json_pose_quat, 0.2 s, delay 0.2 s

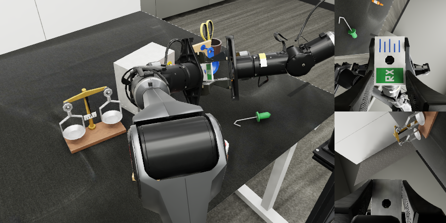R 301 -36 267, 69 70 -17, -46 24 -86, 43. L 266 -6 293, 14 -93 -33, 46 -24 86, 43. Camera -143 470 685, 59 -50 -64, -65 -76 -1
{"right": {"position": [0.301, -0.036, 0.267], "rotation": [0.637, -0.612, 0.461, -0.085], "gripper": 0.043}, "left": {"position": [0.266, -0.006, 0.293], "rotation": [0.571, 0.782, 0.234, -0.083], "gripper": 0.043}}

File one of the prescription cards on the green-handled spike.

{"right": {"position": [0.301, -0.035, 0.267], "rotation": [0.634, -0.614, 0.463, -0.084], "gripper": 0.058}, "left": {"position": [0.266, -0.006, 0.294], "gripper": 0.039}}
